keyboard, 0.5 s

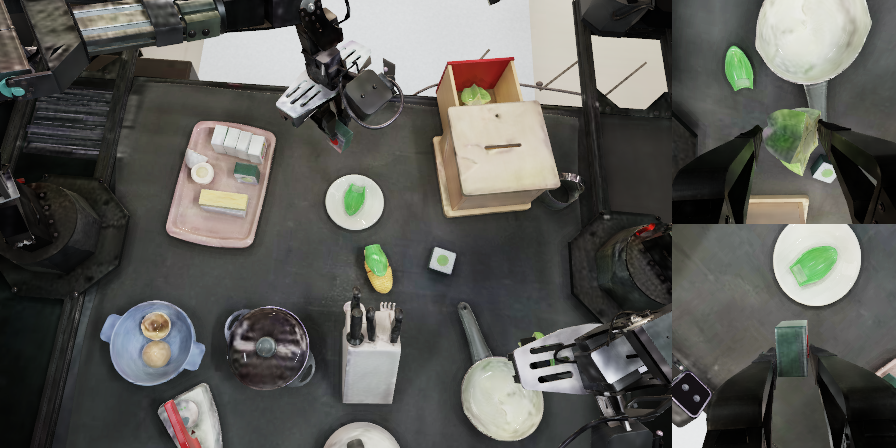R 16 636 343, 24 94 -25, -69 -1 -72, 22. L 278 606 7, 2 100 -3, -98 2 -18, 41. Camera 748, 2 96 29, 100 -2 0

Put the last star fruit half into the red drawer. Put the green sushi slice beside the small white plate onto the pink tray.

R> a121 r2 s56 q17 x22 L> a5 r20 w136 k2 e1 x27
